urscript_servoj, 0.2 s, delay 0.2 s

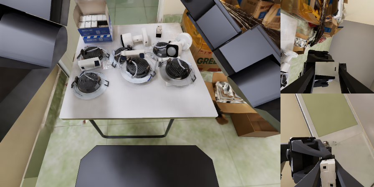R joints -56 12 38 -67 -78 27 5, 728 10 278, 48 74 48, 87 -31 -38, 21. L joints 72 -8 -23 70 105 67 -60, 722 13 279, 30 -88 -38, 29 -29 91, 42. Torso joints 260. Base. Camera 217 25 360, 50 0 -87, 0 -100 0
servoj([-0.9689, 0.2155, 0.6696, -1.1646, -1.3540, 0.4680, 0.0788]) # right
rq_move(202) # right
servoj([1.2609, -0.1393, -0.3964, 1.2281, 1.8370, 1.1726, -1.0412]) # left
rq_move(147) # left
set_torso([0.260])
set_base([0.000, 0.000, 0.0000])

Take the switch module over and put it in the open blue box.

servoj([-0.9695, 0.2145, 0.6741, -1.1626, -1.3551, 0.4715, 0.0839]) # right
rq_move(255) # right
servoj([1.2640, -0.1503, -0.4076, 1.2278, 1.8281, 1.1648, -1.0466]) # left
rq_move(255) # left
